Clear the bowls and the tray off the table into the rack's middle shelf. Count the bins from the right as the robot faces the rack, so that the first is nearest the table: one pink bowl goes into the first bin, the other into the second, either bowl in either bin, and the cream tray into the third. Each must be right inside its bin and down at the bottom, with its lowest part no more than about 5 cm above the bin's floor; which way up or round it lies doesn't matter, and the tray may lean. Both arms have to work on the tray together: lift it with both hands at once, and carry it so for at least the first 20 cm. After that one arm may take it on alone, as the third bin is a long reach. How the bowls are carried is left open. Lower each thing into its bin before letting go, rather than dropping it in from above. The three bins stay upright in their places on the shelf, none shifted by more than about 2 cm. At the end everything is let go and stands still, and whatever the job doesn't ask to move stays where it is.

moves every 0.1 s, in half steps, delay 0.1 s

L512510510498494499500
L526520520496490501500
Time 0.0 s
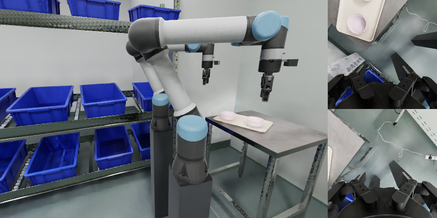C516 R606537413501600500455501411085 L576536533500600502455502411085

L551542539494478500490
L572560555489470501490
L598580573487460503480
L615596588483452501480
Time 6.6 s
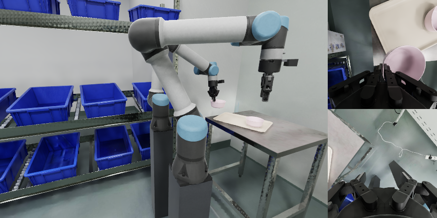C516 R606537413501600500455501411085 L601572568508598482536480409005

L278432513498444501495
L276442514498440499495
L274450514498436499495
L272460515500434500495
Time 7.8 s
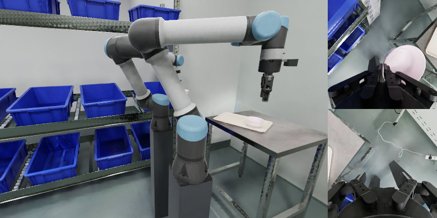C516 R606537413501600500455501411085 L523555582518598494591481462005

L329476652510448501495
L341476668512452501495
L353476679514454502495
L359476687514458502495
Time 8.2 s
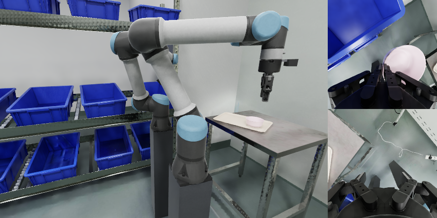C516 R606537413501600500455501411085 L502552599518598503597482483005

L363478692514458502495
L367494693514460502495
L369510694513462504495
L382558679512466503495
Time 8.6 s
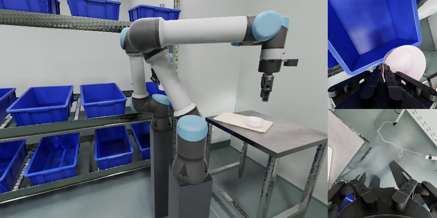C516 R606537413501600500455501411085 L484549625516598513599484501005

L395600662510472503495
L418650629508480502495
L439684599504486501495
L459706574502492501495
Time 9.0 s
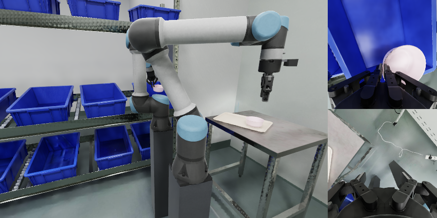C516 R606537413501600500455501411085 L473558642513597518598485510005

L470718554
L479702538
L484684527
L489648518
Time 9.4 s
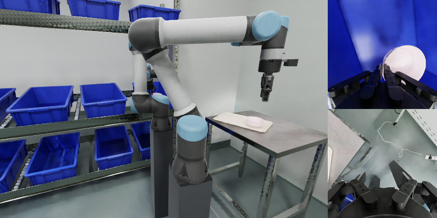C516 R606537413501600500455501411085 L469582650513597519598485513005

L492618512
L496588507
L497568503
L499546502
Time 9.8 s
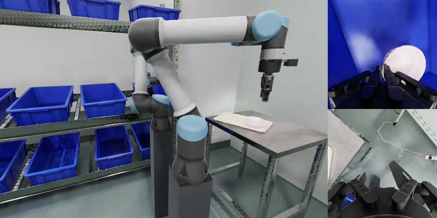C516 R606537413501600500455501411085 L468597652512597519598485513005

L501532498
L501520498
L501514496
L501512496
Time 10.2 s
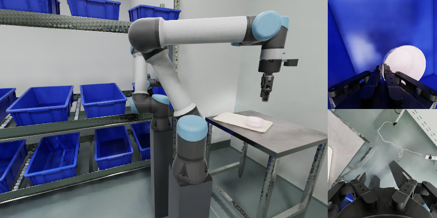C516 R606537413501600500455501411085 L468600653512597519598485513005

L501510496
L501508496
L501506496
L501504498
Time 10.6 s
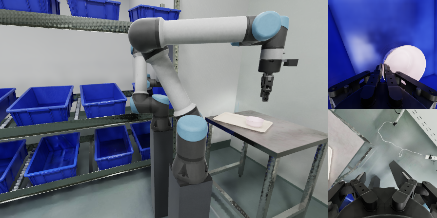C516 R606537413501600500455501411085 L468601652513597519598485513005

hold
hold
hold
hold
L500498500502500501531
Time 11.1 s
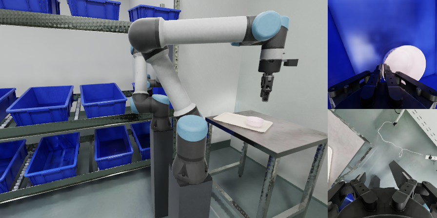C516 R606537413501600500455501411085 L468602652513597519598485513005

L500498500502500501531
L500496500502500501531
L500496500500500500531
L497476497500500500525
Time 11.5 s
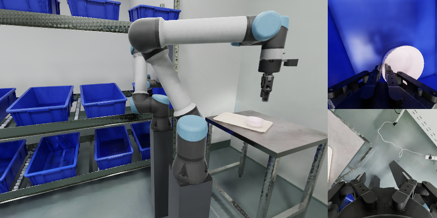C516 R606537413501600500455501411085 L468602652513597519598485513018

L496454493500500500510
L498412485
L502376480
L507338475
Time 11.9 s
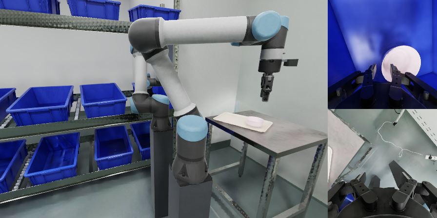C516 R606537413501600500455501411085 L467597651513597519598485513036

L512308470
L527294456500504500500
L537288442498508499500
L561312409496518499500
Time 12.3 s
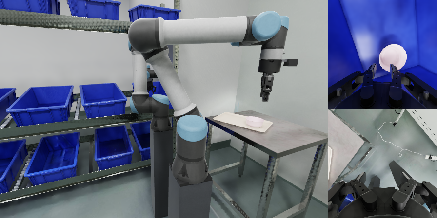C516 R606537413501600500455501411085 L469577647513597519598485512036

L581338379494528500500
L600388351490540499500
L614430330488548499500
L622468316486554498500
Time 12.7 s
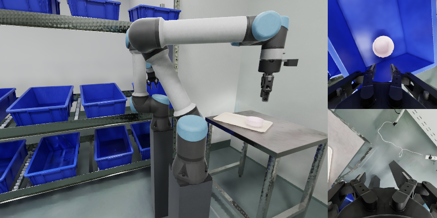C516 R606537413501600500455501411085 L477557635515598515599485503036

L626494309485558500500
L631508306485560500500
L633516307485562500500
L639518313485562500500
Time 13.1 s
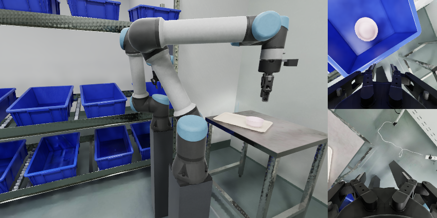C516 R606537413501600500455501411085 L493554613517598506597484481036

L646520319485560500500
L657520330487560501500
L665522338487560501500
L676522354490558499500
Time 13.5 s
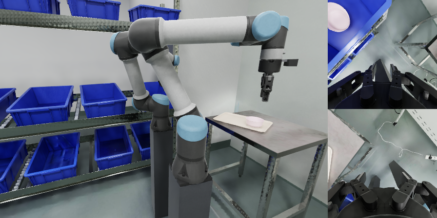C516 R606537413501600500455501411085 L511556591518598496589483458036

L685522365492558500500
L695520382494554500500
L702520394496554501500
L710518409496552501500
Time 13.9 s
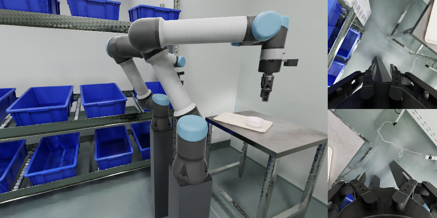C516 R606537413501600500455501411085 L536559574516598488575481436036

L716520419498550501500
L722518427498548501500
L725518432500548500500
L727518437500546500500
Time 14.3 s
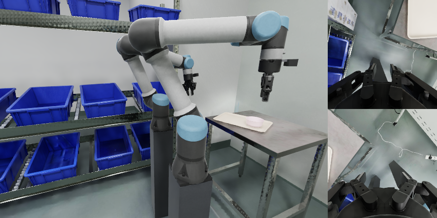C516 R606537413501600500455501411085 L558561566512598485562480424036

L727518437500546500500
L729518439500546500500
L729518439500548500500
L729518439500548500500
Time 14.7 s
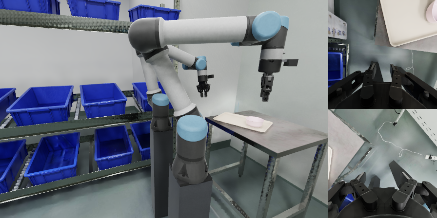C516 R606537413501600500455501411085 L588563558509598482544480412036

L729518439500548500500
L729518439500548500500
L729518439498548499500
L729520439498548499500
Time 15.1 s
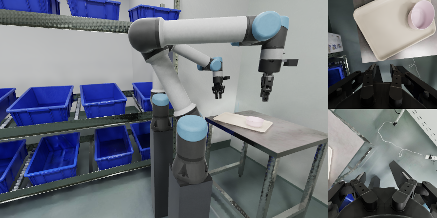C516 R606537413501600500455501411085 L612565552506598481528481406036

L727522439498548499500
L723532438500544500500
L719544436500542500500
L694560438500534500500
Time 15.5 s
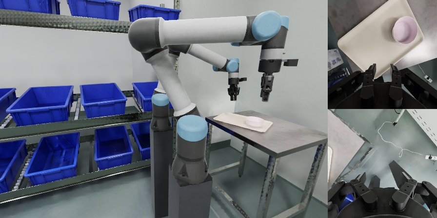C516 R606537413501600500455501411085 L642568544502598480507480402036

L670574441499528502500
L628574451499520502500
L594570460499512502500
L559550473499508502500
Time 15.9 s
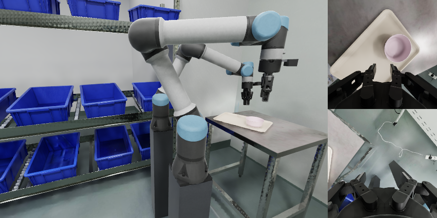C516 R606537413501600500455501411085 L661576538499598480497480402036

L536534483
L520520489
L512510493
L507506496
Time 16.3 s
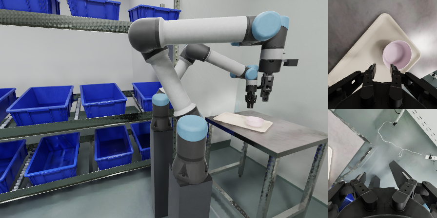C516 R606537413501600500455501411085 L665580536499598480495480402036

L505502497
hold
hold
hold
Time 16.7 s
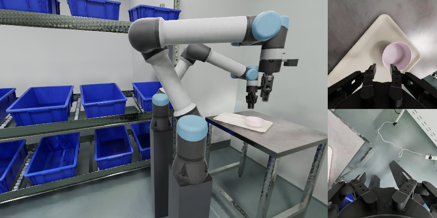C516 R606537413501600500455501411085 L666580536499598480495480402036

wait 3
L499520498
L499540496
L501572490501498498500
L500596485
L500602484
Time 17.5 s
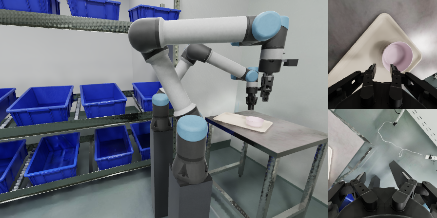C516 R606537413501600500455501411085 L666585535499598480495480402036

L499600483
L498584485
L499568487
L498546491502500501464
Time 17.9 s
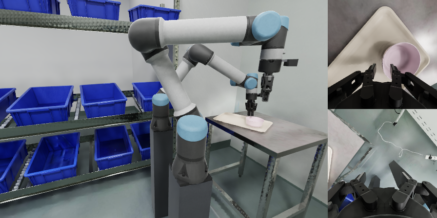C516 R606537413501600500455501411085 L666595533500598480495480402036

L499530496502500501464
L499520498499500502464
L498512499
L498510499499500502473
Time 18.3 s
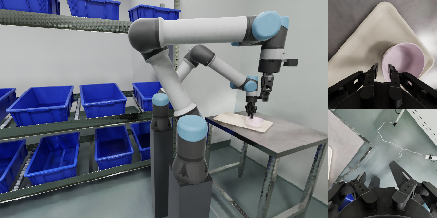C516 R606537413501600500455501411085 L666599532499598480495480402019

L498506499500500500489
L495488503500500500494
L491472504500500500494
L484444506500500500494
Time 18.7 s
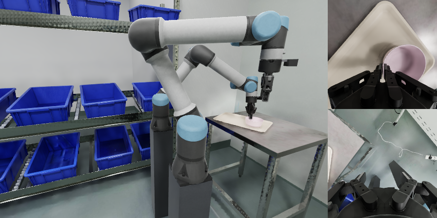C516 R606537413501600500455501411085 L666599532499598480495480402005

L479418509
L479410509
L479408509
L485428508
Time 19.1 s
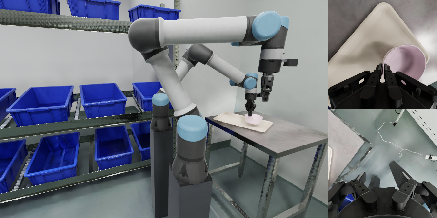C516 R606537413501600500455501411085 L664592533499598480495480402005

L492448506
L496466505
L499476504
L501482504
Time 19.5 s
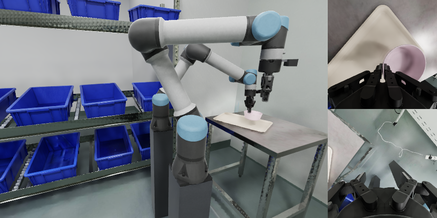C516 R606537413501600500455501411085 L662587533498598480495480402005

L501484502
L501486502
L501490502
L502494501
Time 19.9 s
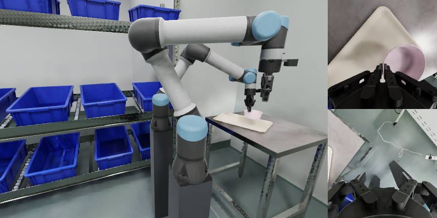C516 R606537413501600500455501411085 L662585533499598480495480402005

hold
hold
hold
L500504500
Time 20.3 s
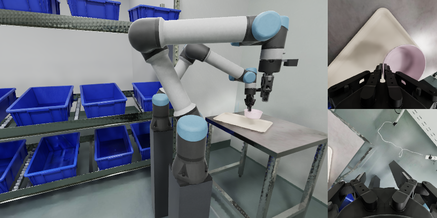C516 R606537413501600500455501411085 L662584534499598480495480402005

L498504499
L498504499
L498504499
L500504500
L500504500
L498504499
L498504499
L498504499
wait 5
L482492505500496500495
L462484510500492500495
L423468522500484500495
L391452534500478500495
L355436545500470500495
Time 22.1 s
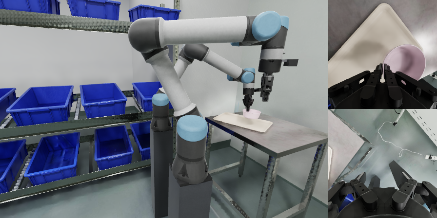C516 R606537413501600500455501411085 L658584535499598480498480402005

L328426552501466498495
L308420556501462498495
L297418560501460498495
L290422562501456498495
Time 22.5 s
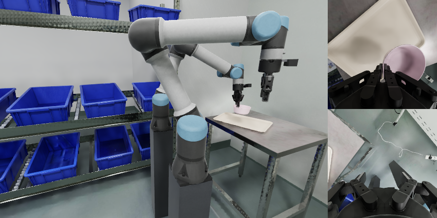C516 R606537413501600500455501411085 L639576540502598480511480403005

L287426563501454498495
R515506514502494501500 L283434562501450498495
R527514528504488501500 L281440564500448500495
R555528555508478502493 L279448563500446500495
